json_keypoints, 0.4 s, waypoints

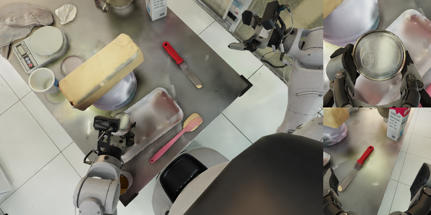R 355 -445 216, 89 37 -24, 38 -92 0, 121. L 386 34 124, 53 -64 -56, -77 -64 1, 70. Camera 229 -2 796, 16 -15 -98, -68 -74 0
{"right": {"points": [247.4, -489.7, 245.7, 327.7, -379.9, 216.7, 381.8, -509.7, 216.1]}, "left": {"points": [322.4, 110.1, 191.2, 351.6, 4.6, 124.6, 420.7, 62.4, 124.1]}}

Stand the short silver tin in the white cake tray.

{"left": {"points": [314.3, 60.1, 184.0, 346.6, -38.2, 118.3, 388.8, -11.4, 118.1]}}
